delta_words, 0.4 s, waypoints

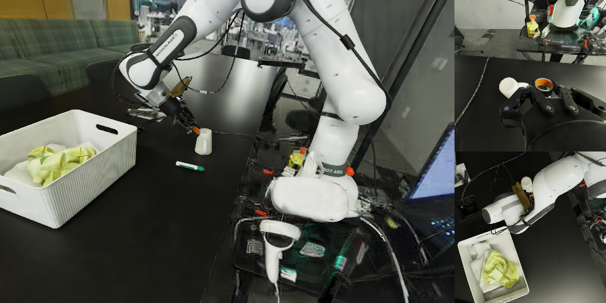R -67 420 797, 74 67 -3, -9 7 -99, 48. Camera 575, 8 53 85, 99 -14 0

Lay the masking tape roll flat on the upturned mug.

R right 23 up 6 away 82 tipnear 3 ccw 1 tipright 17 close 40
